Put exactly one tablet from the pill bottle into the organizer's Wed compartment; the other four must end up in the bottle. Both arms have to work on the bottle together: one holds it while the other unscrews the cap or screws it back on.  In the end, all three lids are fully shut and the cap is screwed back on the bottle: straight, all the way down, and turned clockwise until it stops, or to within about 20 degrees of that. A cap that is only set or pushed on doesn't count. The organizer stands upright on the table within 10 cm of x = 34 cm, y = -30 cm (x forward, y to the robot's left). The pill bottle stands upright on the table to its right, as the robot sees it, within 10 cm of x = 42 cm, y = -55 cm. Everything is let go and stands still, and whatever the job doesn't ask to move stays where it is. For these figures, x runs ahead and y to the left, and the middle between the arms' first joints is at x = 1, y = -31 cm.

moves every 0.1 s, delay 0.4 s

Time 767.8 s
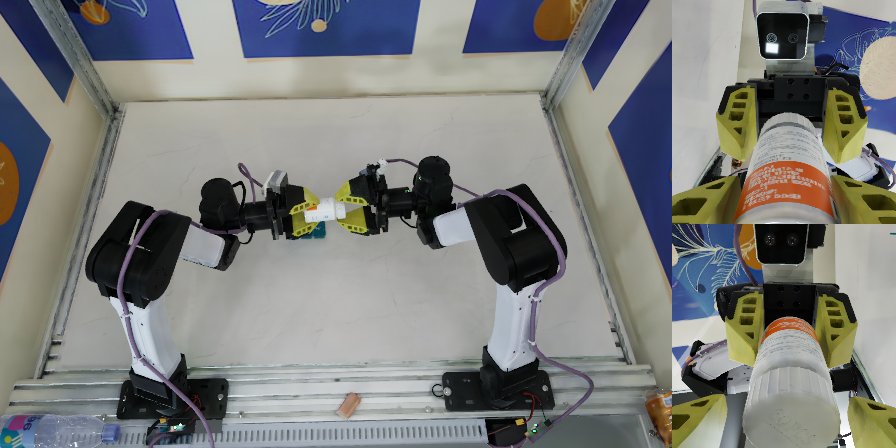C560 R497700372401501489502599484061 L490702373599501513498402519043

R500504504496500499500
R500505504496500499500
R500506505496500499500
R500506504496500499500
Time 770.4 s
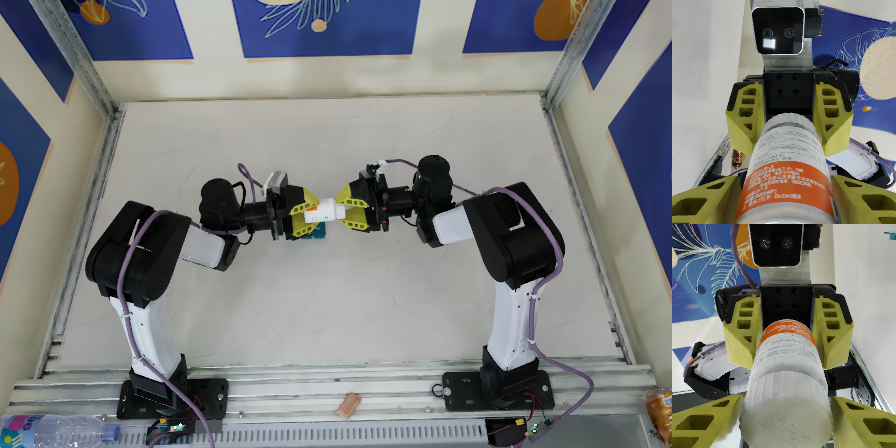C560 R497701372401501488503598481041 L490702372599501513498402519043

R500499500508500501490
R500499500516500502490
R500499500537500505490
R500499500557500508490
R499499500571500510490
R499499500579501511490
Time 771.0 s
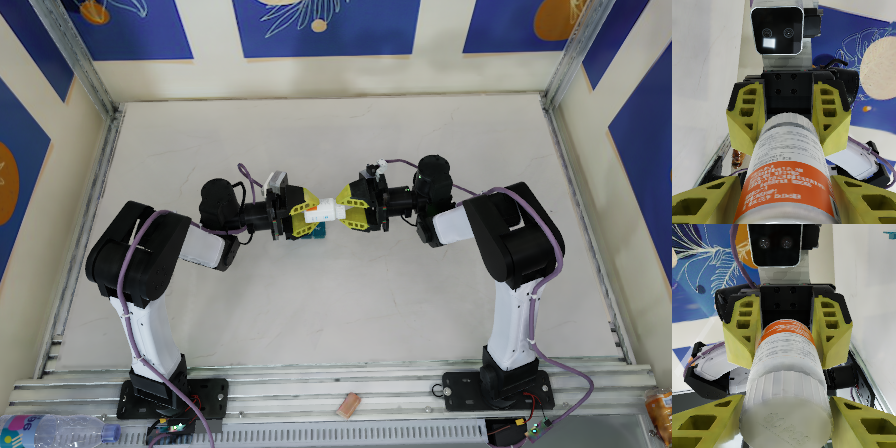C560 R497701372401501488503598482041 L490702372599501513498402519043

R499499500580501511490
R500498500580501511490
R500498500571501510490
R501498500563501509490
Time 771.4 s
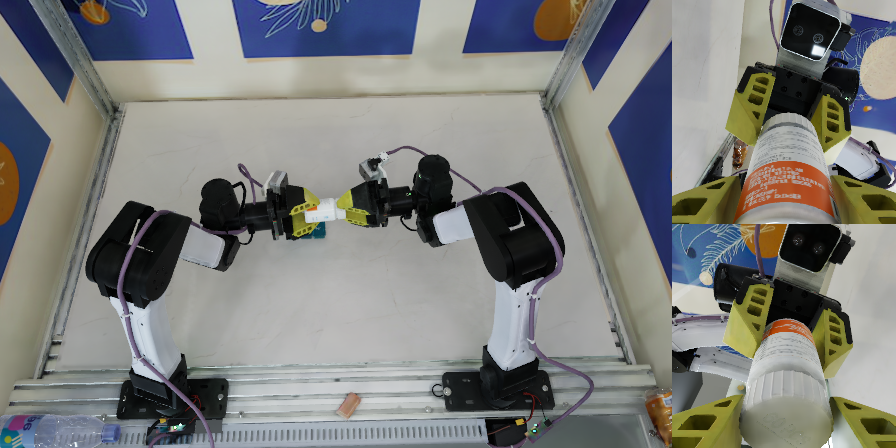C560 R498702372401501488497596526041 L490702372599501513498402518043

R502498500546501506490
R503498500533501505490
R505498500521501503490
R507498501514501502490
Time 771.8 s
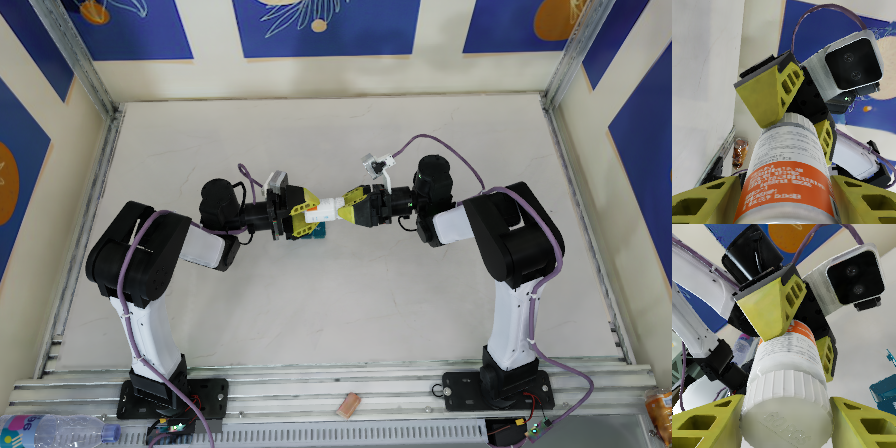C560 R498702372401500487490559580041 L490702372599501513498402518043

R510498501510501502490
R512498501507501501490
R514498501505501501490
R516498501505501501490
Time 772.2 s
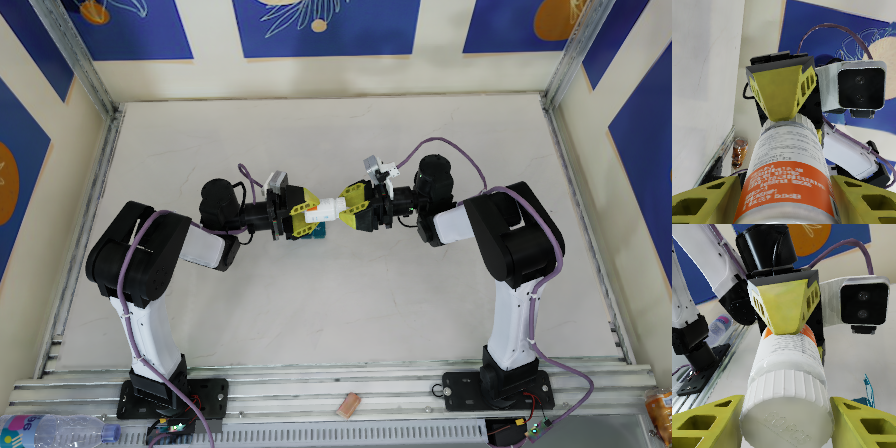C560 R498702372401500487488533594041 L490702372599501513498402519043

R511498498504501501490 L497502500500499500490
R506498495504500501490 L494504501
R500500492502500500490 L488508501500497500490
R498501492499501500490 L484511501500496501490
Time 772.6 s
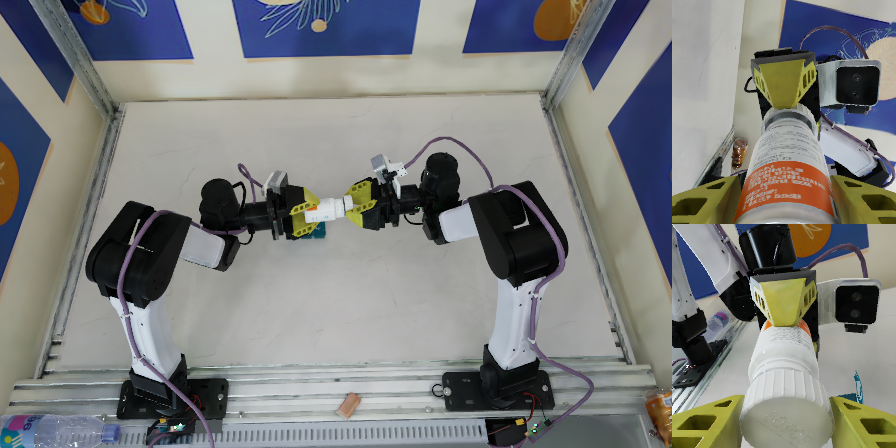C560 R502702373401500488488530595040 L490702372599501513498402519042

R495505491493504498490 L476516503500494501490
R492508491487506496490 L472519504502494501490
R488512491478510494490 L469521504503493502490
R483512491473512493490 L469524504504493502490
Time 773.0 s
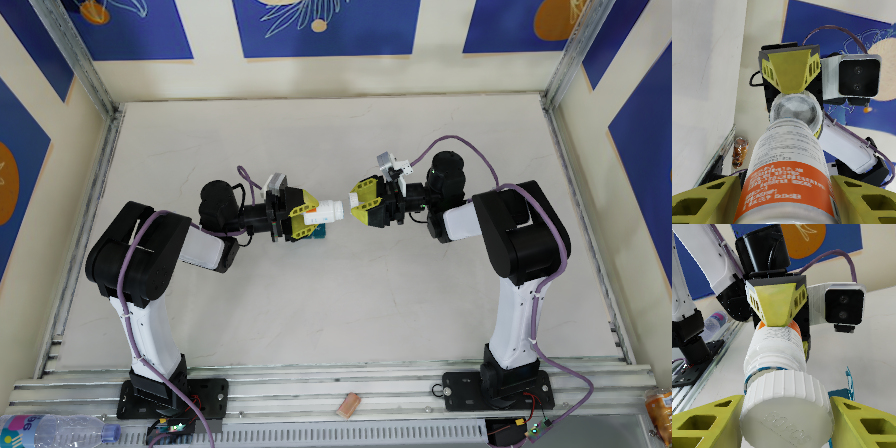C560 R504702375401500489489530595040 L489704372599502514499402520042

R482511492470515492490 L469527503503494503490
R482512494468516491490 L470528503503494503490
R483512495467517491490 L470527502503494503490
R484514496467518491490 L470527501504494503490
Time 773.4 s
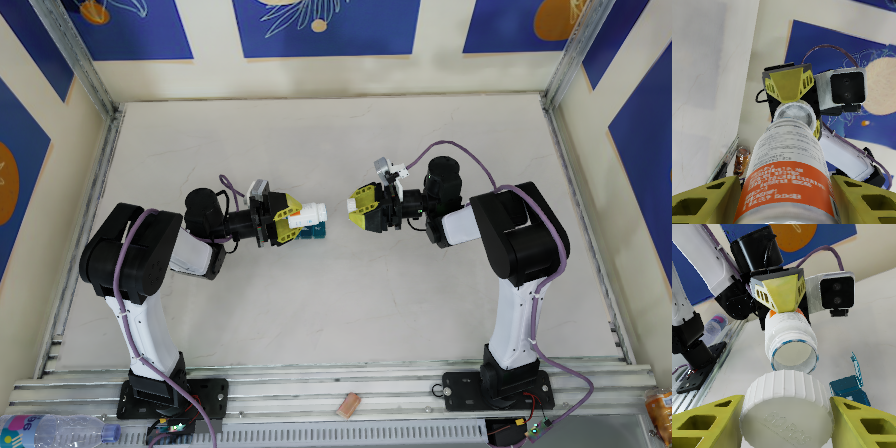C560 R502706373400503492494543590040 L480708373598503522498403522042

R485515495466518491490 L474525500504495503490
R486516495466518490490 L477522500504496503490
R486514495467518490490 L484516500504498502490
R487514495467518491490 L487514499504499502490
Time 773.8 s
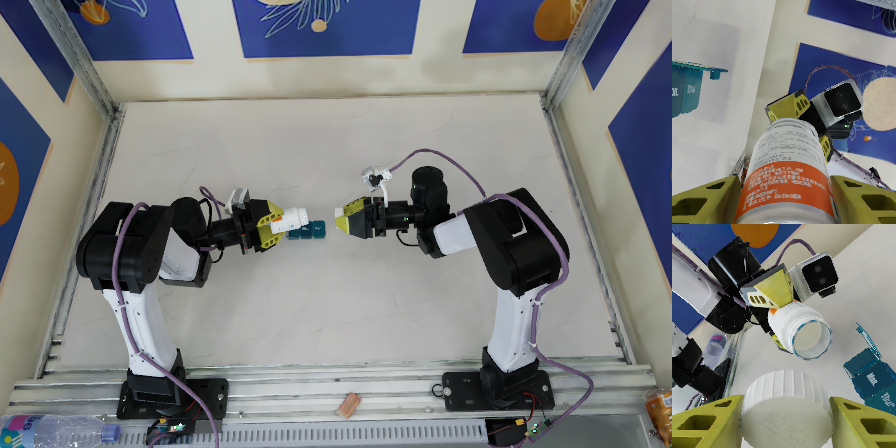C560 R496711371401510501508568573040 L470715374595506530499403524042

R489512496471516492490 L493511498503500501490
R490509497474515493490 L496509498
R492502500481513495490 L498508498
R493496501487510497490 L498507498
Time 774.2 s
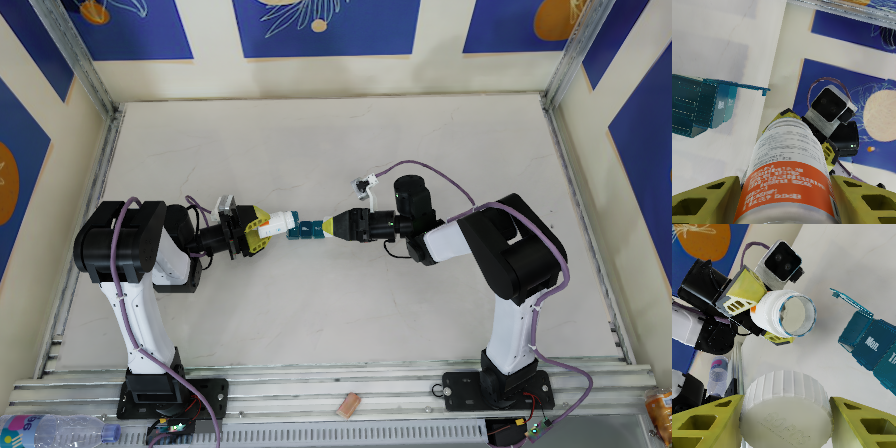C560 R491717370403523510525587543040 L464720375593507535499403523042

R494489503495507499490 L498508498
R495486503500505500490 L497508498
R496484503503503501490 L498508498
R495483502504502502490 L498508498
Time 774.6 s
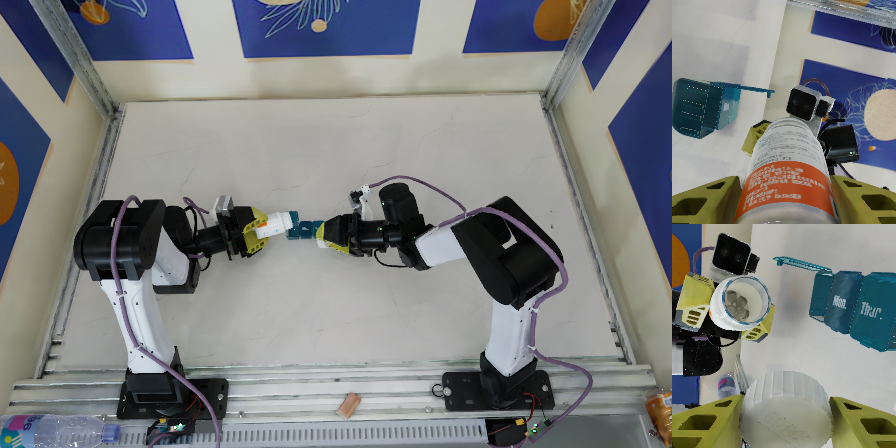C560 R488724368407535513536592513040 L463720375593507535499402522042

R495481502505502502490 L497508498
R495481502506502502490 L497508498
R495481502506501502490 L497508498
R495480502506501503490 L498508499
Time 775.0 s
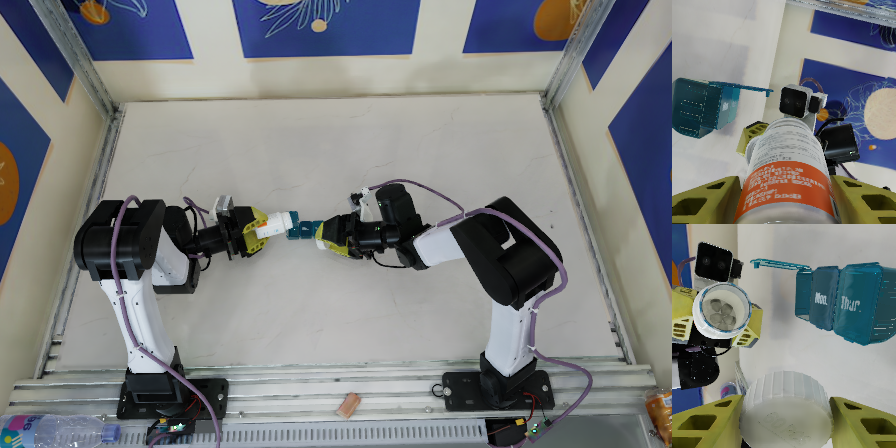C560 R488725368409538514539592506041 L463720375594507535499402521042

R495480502506501503490 L497508499
R495480502506501503490 L498507499
R495480502506501503490 L498505499
R495480502507501503490 L498505499
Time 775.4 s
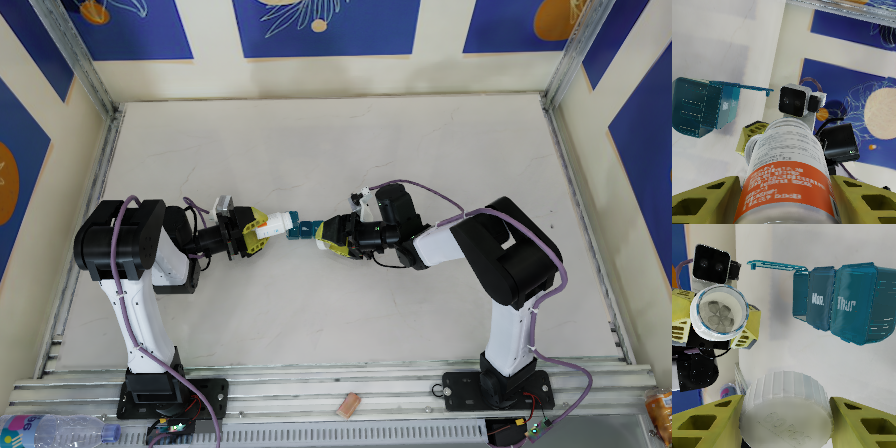C560 R488726368409539514540592505041 L463720375594507535499402521042

R495480502507501503490 L498505499
R495480502507501503490 L499505499
R495480502507501503490 L499505499
R495480502507501503490 L499505499
R495482501506501503490 L499505499
R497487501504500502490 L499505499
R498494502503500501490 L499505499
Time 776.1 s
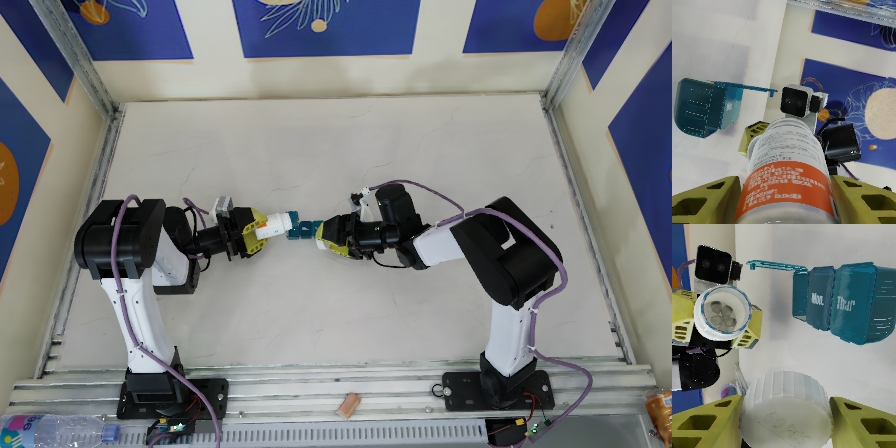C560 R488726368409539514540592504041 L463721375594507535499402521042

R499497502 L499503499
R499497502
R499497502
R499497502
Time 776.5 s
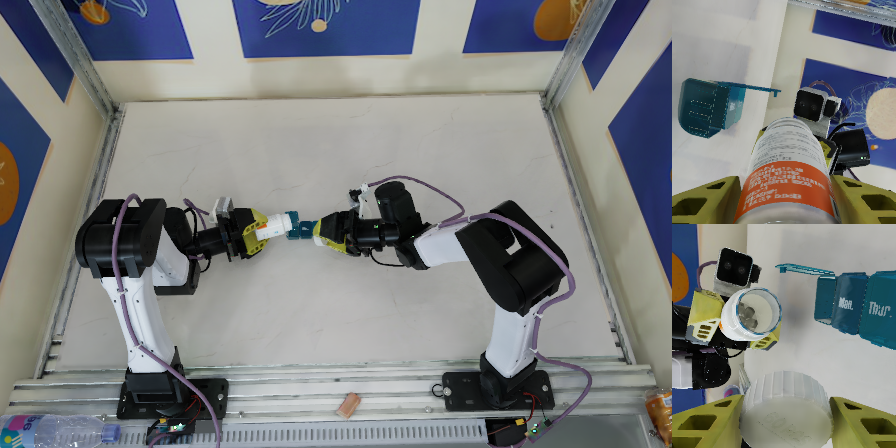C560 R487721368408536516538592508041 L463722374594507535500402521042

R499497502
R499498501
R499498501 L499500501514501509490
R500498501 L499500503528503518490
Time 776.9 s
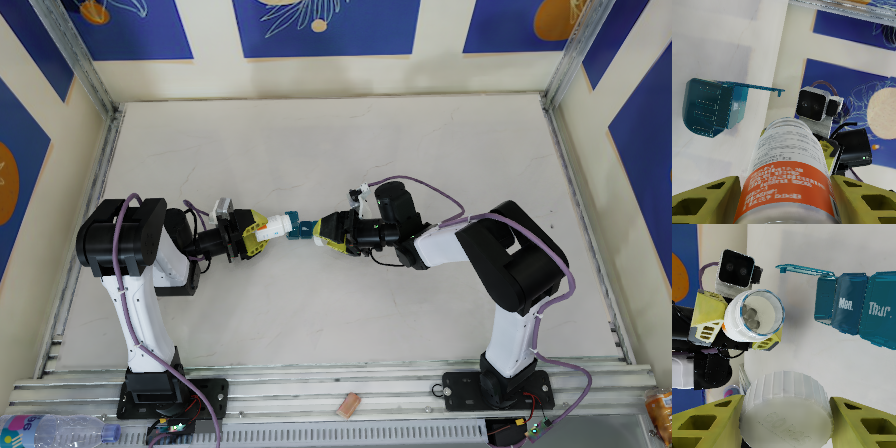C560 R487721368408536516538592508041 L462722374594507535500402520042

R499498501 L499500504538505523490
R499498501 L499496506545506526490
R499498501 L499498508548507526490
R500498501 L499502508549507525490
L500500507550508524490
L501497506551508524490
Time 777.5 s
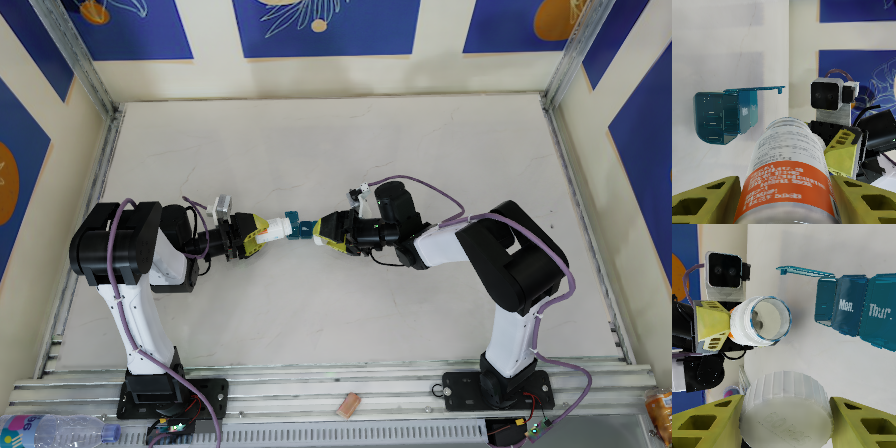C560 R487721368408536516538592508041 L462723374594512533514401495042

L501492505552509523490
L502489505554510522490
L502489506539507516490
L502490506525504510490
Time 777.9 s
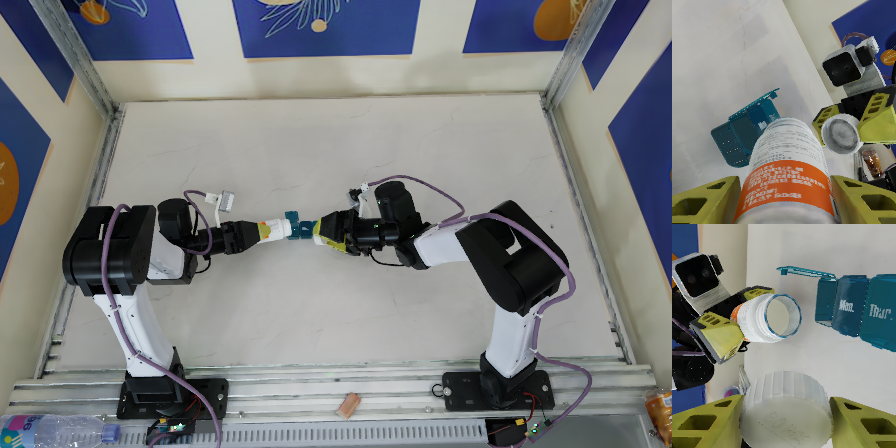C560 R487721369408536516538592508041 L462726374593518533533420450042

L501490506513502506490
L502489506507501503490
L502489506504500502490
L502488506503500501490
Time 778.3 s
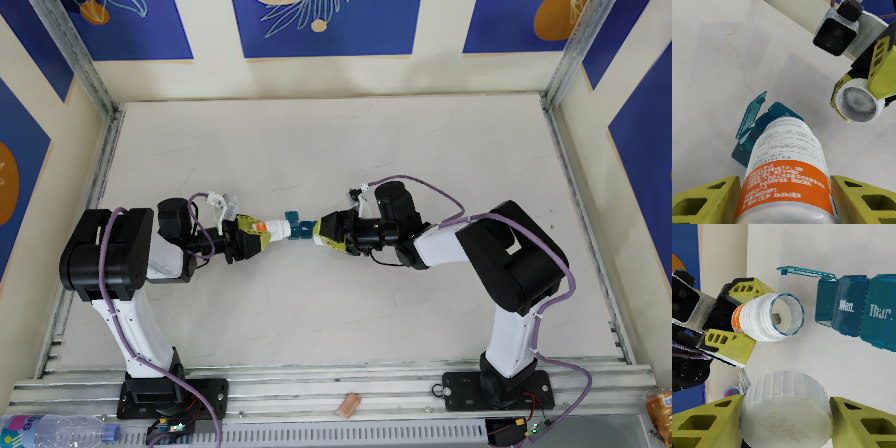C560 R487721369408536516538592508041 L461726374592520533539456419042

L502488506
L502488506
L503488506
L502488506
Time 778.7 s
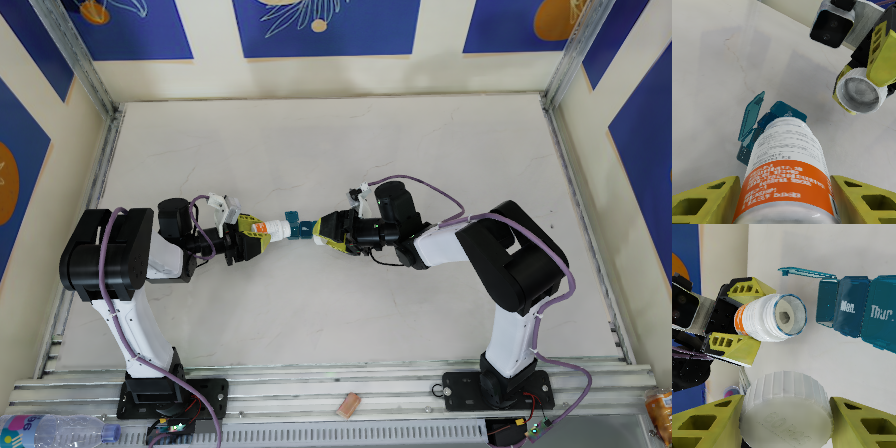C560 R487721369408536516538592509041 L461726374592521533539463415042

L502488506
L502488506
L503488506
L503488506
L502488506
L502488507
L502488506
L503488506
L503488506
L502488506
L502488506
L502488506
L503488506
L502488506
L502488506
L502487506515502507490
L503487506528506512490
L503487506539508517490
L503487506544510519490
L503488504546511521490
L504488503547512521490
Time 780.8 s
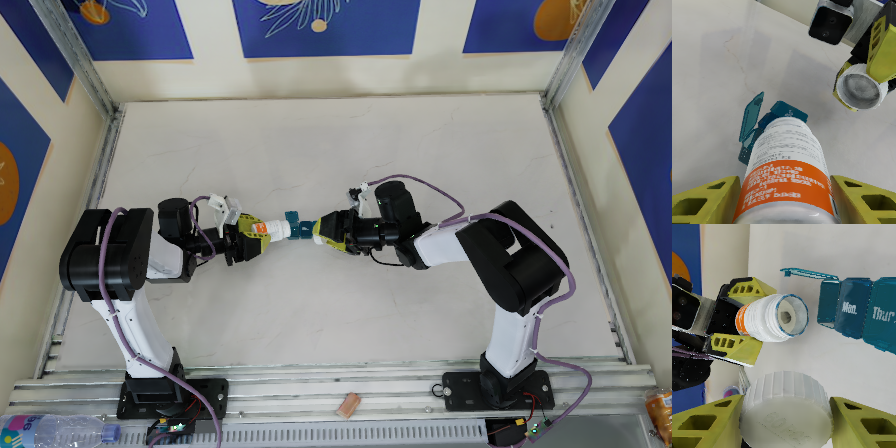C560 R487721369408536517538592509041 L461726374592521533538470413042

L504489503534509516490
L505491503521506510490
L505492502510503505490
L505491502505502503490
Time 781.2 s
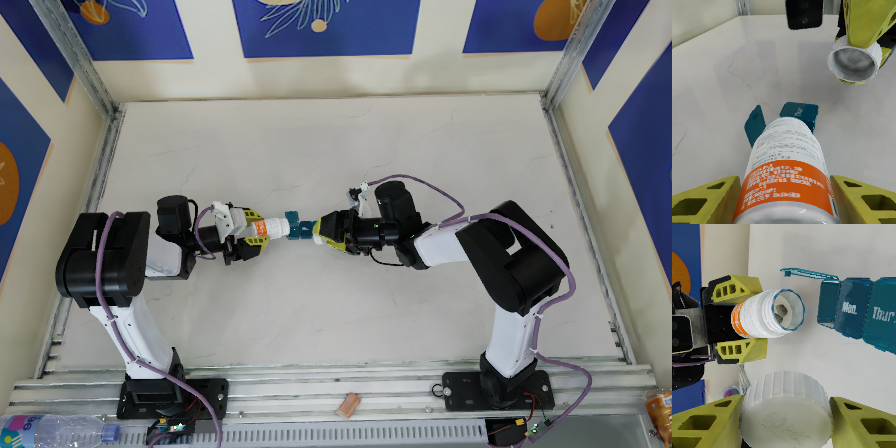C560 R487721369408536517538592509041 L461725375591523534531514406042

L505490502502501502490
L505491502
L505490502
L505490502
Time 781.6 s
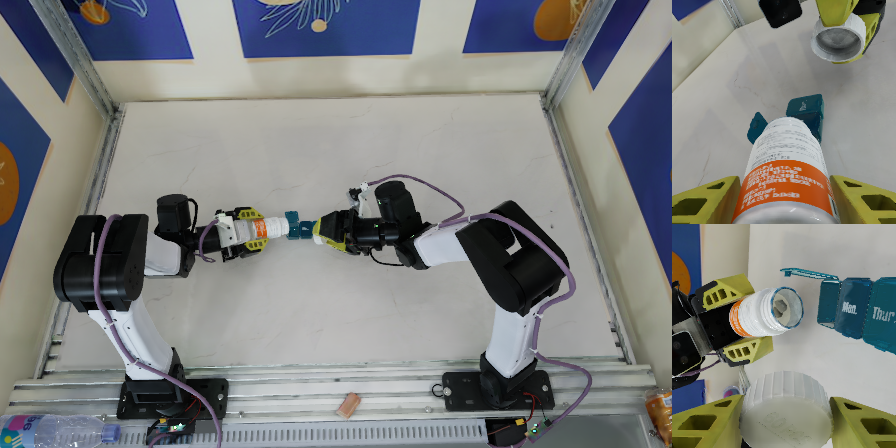C560 R487721369408536517538592509041 L460725375591525534523538410042

L505490502
L506490502
L505490502
L505489502
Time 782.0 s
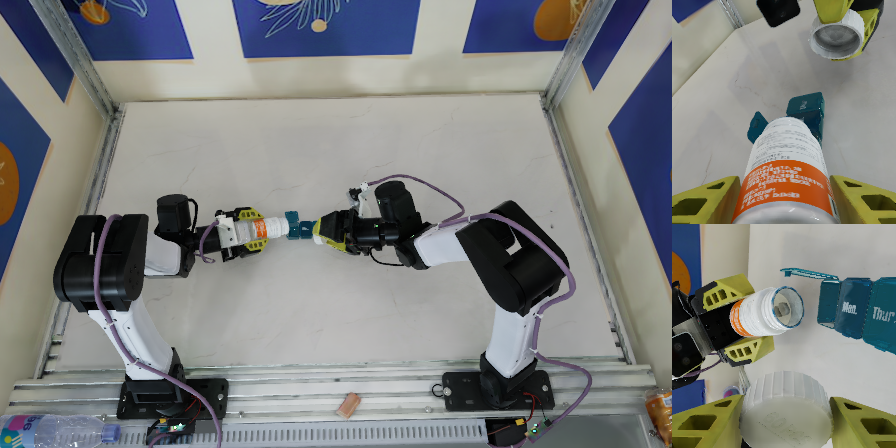C560 R487721369408536517538592509041 L460725375591525534522540411042

L505490502
L505489502
L505489502
L505489502
L505489502
L505489502
L504491502
L502495502
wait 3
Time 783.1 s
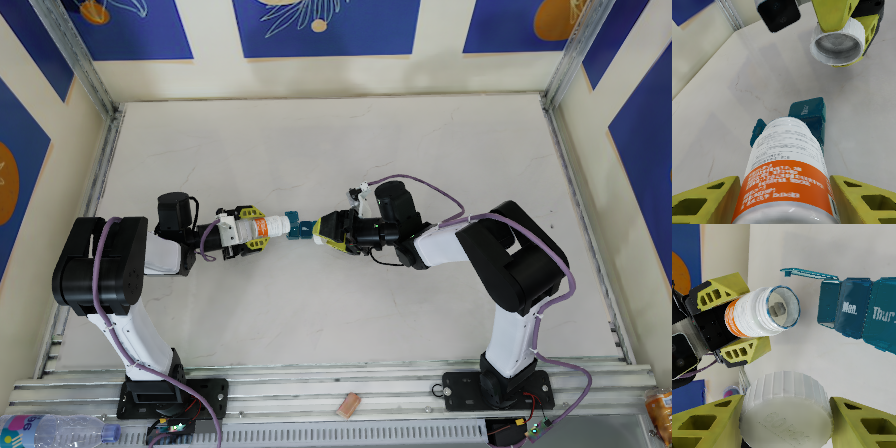C560 R487721369408536517538592509041 L461723376591525534522541411042

hold
hold
hold
hold
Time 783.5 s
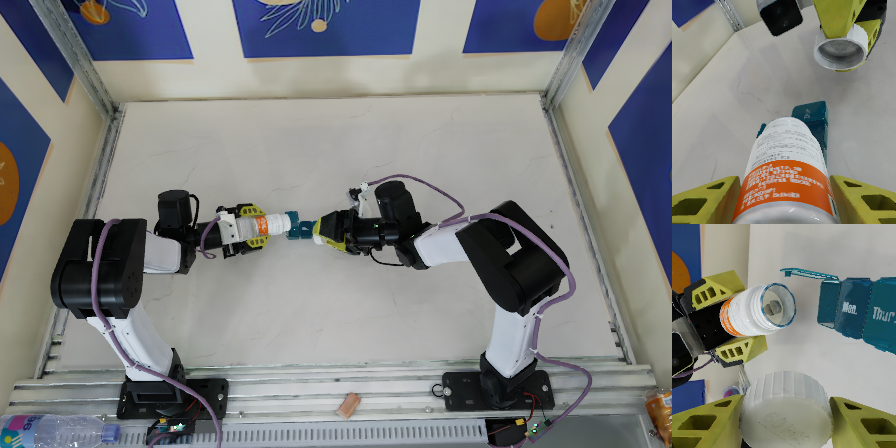C560 R487721369408536517538592509041 L461722376591526534522541411042

hold
L501501499513504505490
L501502499527508511490
L501503498539511516490
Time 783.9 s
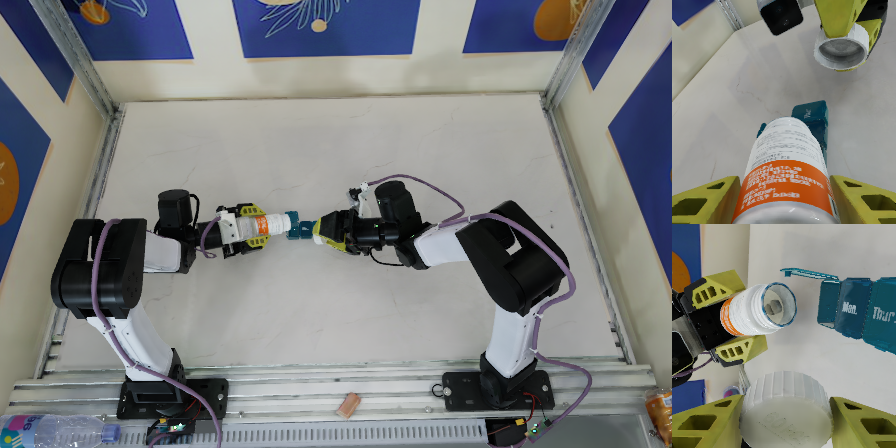C560 R487721369408536517538592509041 L462722376591526534522540411042

L500504498546513518490
L500504498549514520490
L500504498550515520490
L500504498537511515490
L500503498523508510490
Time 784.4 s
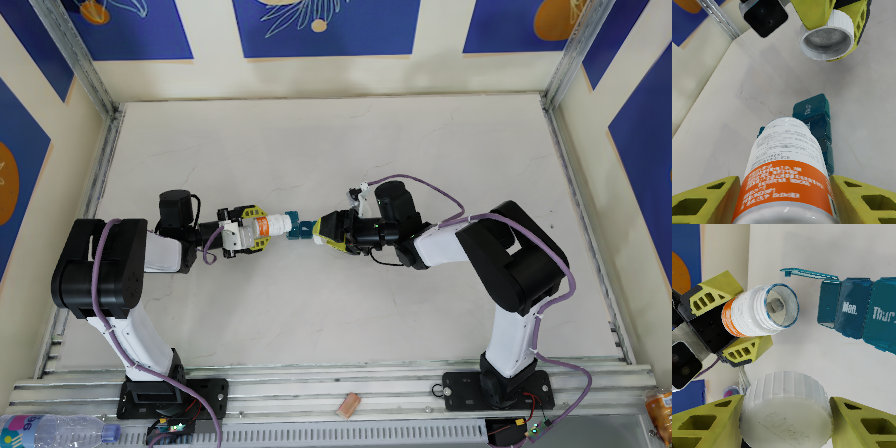C560 R487721369408536517538592509041 L462723376590527533511560421042

L500502498513504505490
L500502498507502503490
L500501498504502502490
L500501498503501501490
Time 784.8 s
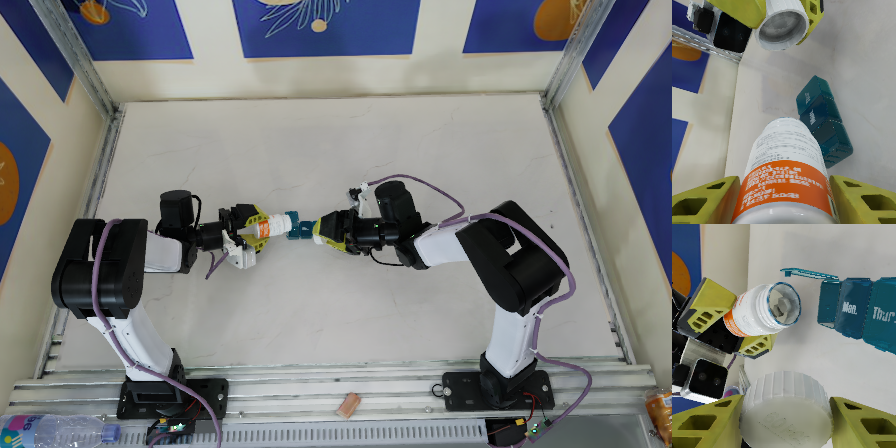C560 R487721369408536517538592509041 L462723376590528533491587451042

L500501498
hold
hold
hold
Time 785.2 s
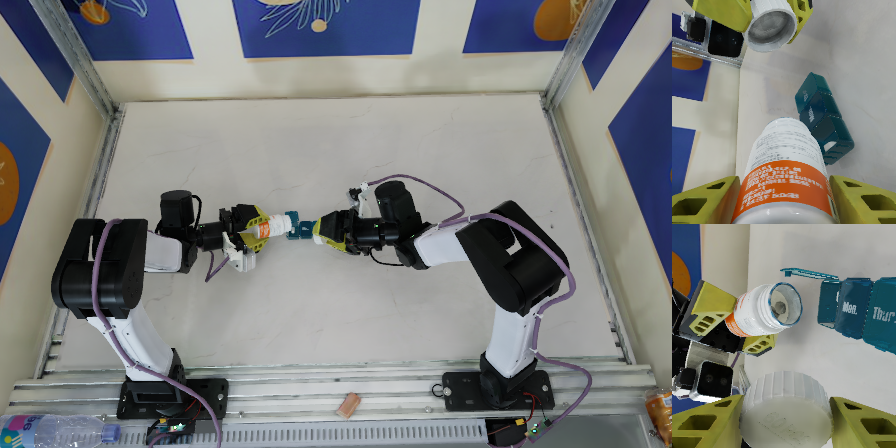C560 R487721369408536517538592509041 L462723376590529533487589457042

hold
hold
R501499500502500500490 L500499497502501498490
R502498500505500500490 L500497496503501495490
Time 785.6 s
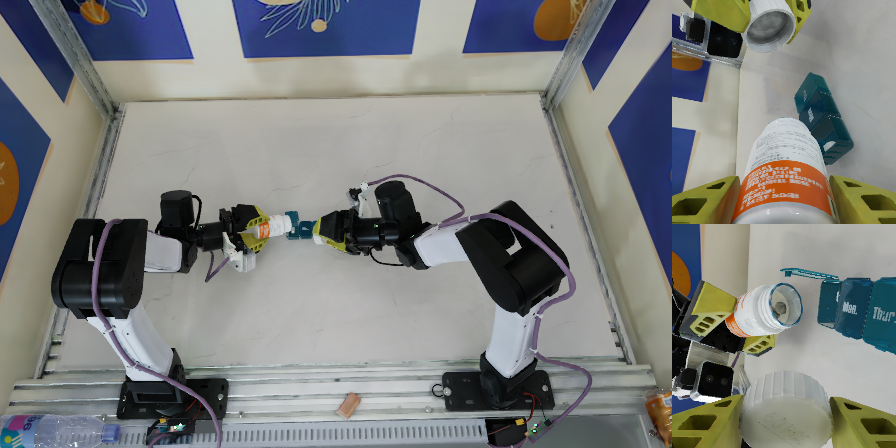C560 R487721369408536517538592509041 L462724376590529533487590457042

R505496501512499499490 L503492493502501490490
R508495501519499499490 L506488491500502486490
R512495501526498498490 L513482491497503482490
R516498501531499496490 L518478491495504481490
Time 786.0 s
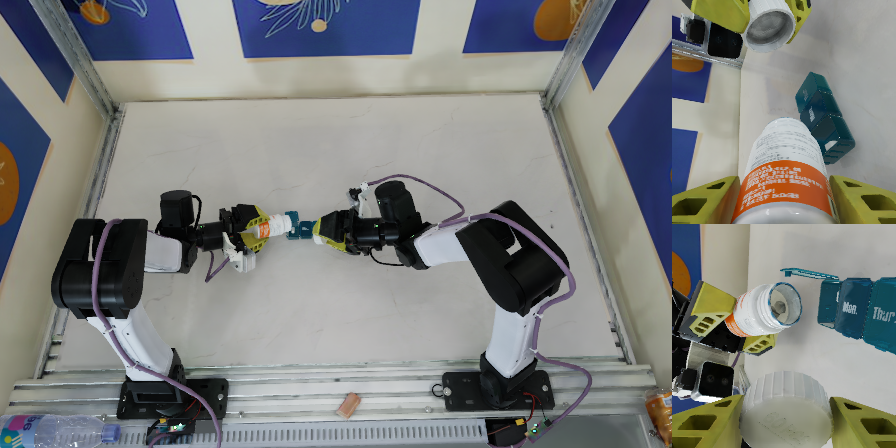C560 R487721369408536517538592510041 L462723376590528534487591460042

R519499503534500495490 L526472492492506482490
R521498505537500495490 L529468493489507483490
R521497507538500495490 L531469495485507485490
R521496507539501495490 L532473498482507488490
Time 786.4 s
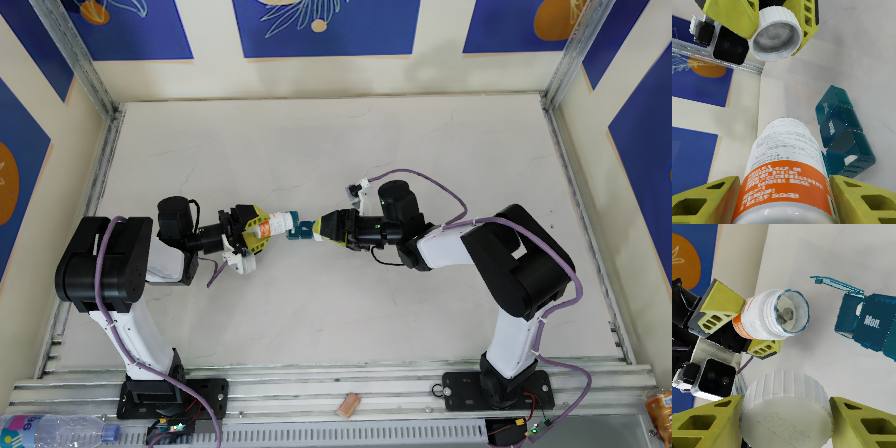C560 R488717368407532519536589527041 L464719375592517534497592462042

R520495506539501495490 L533476502480506490490
R520494505540500496490 L533477504478505492490
R519493506540500496490 L529480505479504494490
R519493506540500496490 L525483507480503495490
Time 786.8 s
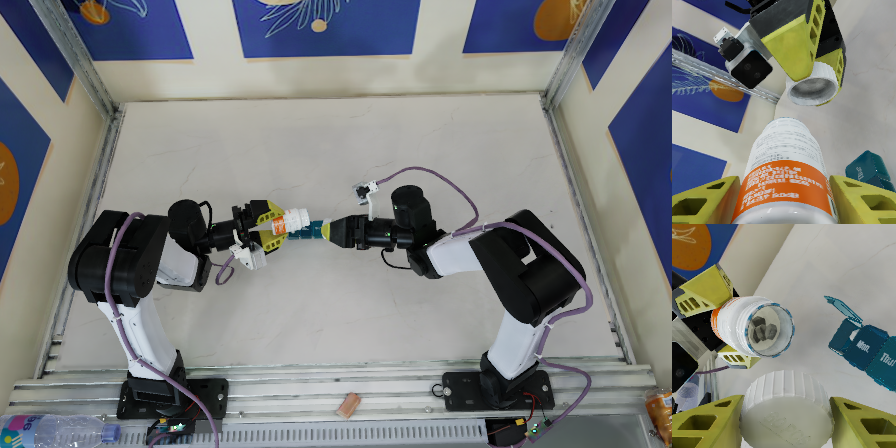C560 R492714368407526524536575556041 L474710371597505525507589454042

R516491503539497497490 L520488505482502497490
R514490500538494497490 L517494503484502498490
R511489497536489498490 L511499501487502499490
R509493494533486498490 L507499501491501500490
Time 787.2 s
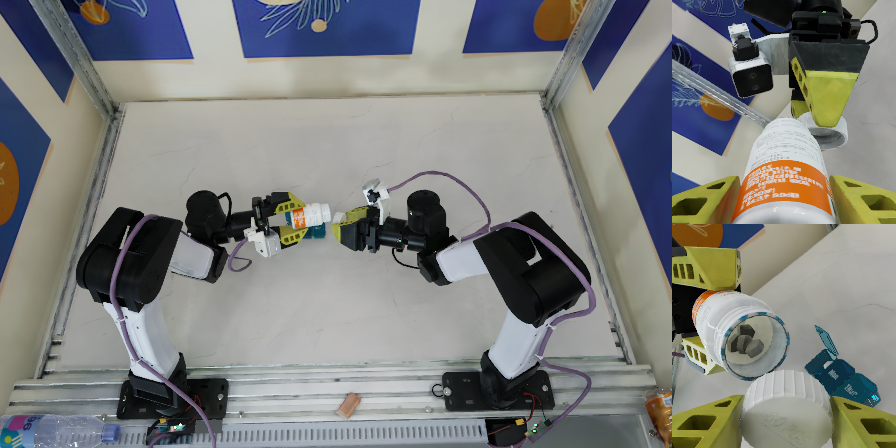C560 R498711371407518532537548580041 L484703371599501517509580441042

R506496494527484498490 L504500502493500500490
R504496495524484499490 L502500503494499500490
R502498496518486499490 L501499504496499500490
R501503496512489499490 L501498504496499500490
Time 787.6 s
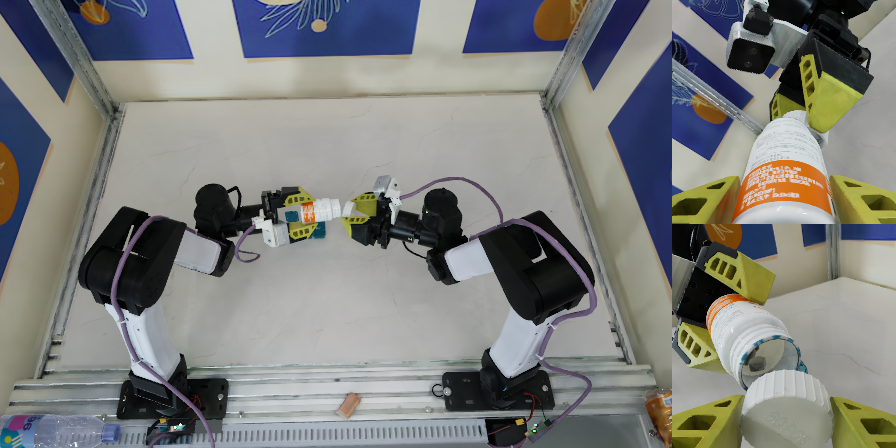C560 R502705372405507532532514594041 L489701371599500514509574433042

R501510496505493498490 L501498504496499499490
R501513499501496498490 L501497504497499499490
R501516501498499498490 L501497504
R501516503497500498490 L501497504
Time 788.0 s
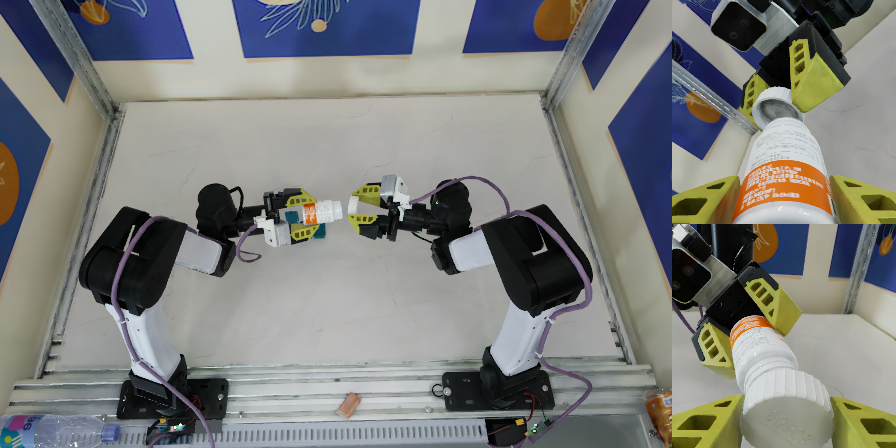C560 R504699372402499519519489598041 L489702371599501514509572431042

R501516504496501498490 L501497504
R501517504495501498490 L501497504
R501517504495501498490 L501497504
R501517505495502498490 L501497504
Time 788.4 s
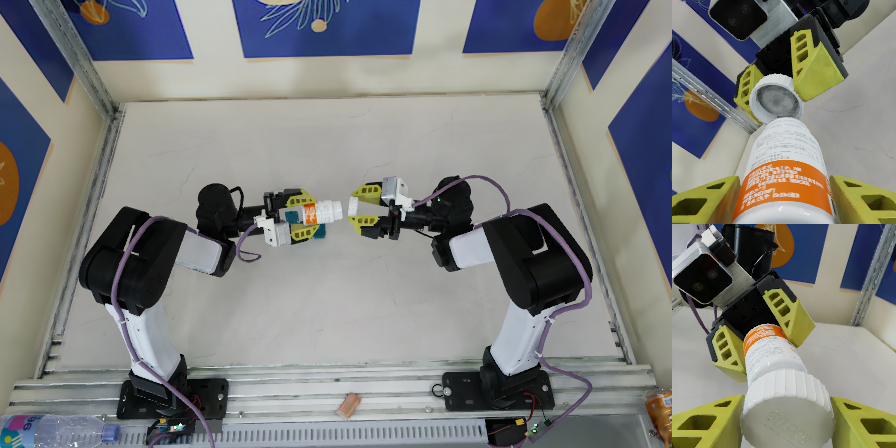C560 R504698370401498513513483598041 L489702371599501514509571430042

R501517505495502498490 L500498504
R501517505495502498490 L500499503
R501517505495502498490
R501517505495502498490
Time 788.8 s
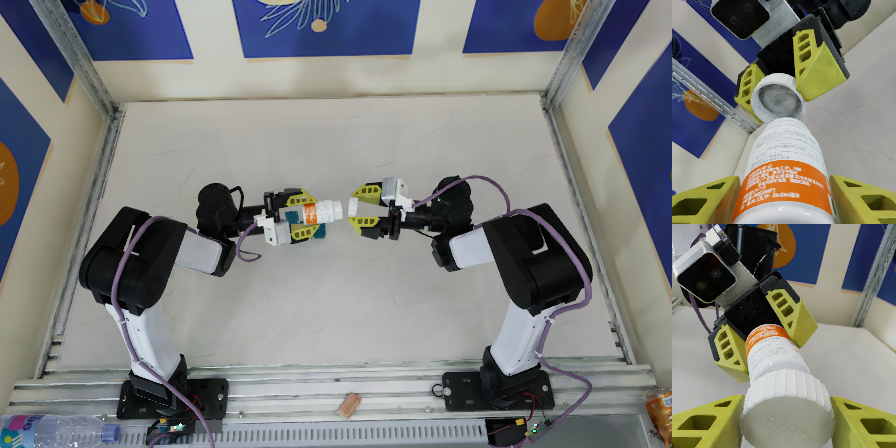C560 R503698370401498512512482598041 L490702371599501513509570429042

R501517505495502498490
R501514504496502498490
R501509503497502499490
R501505502
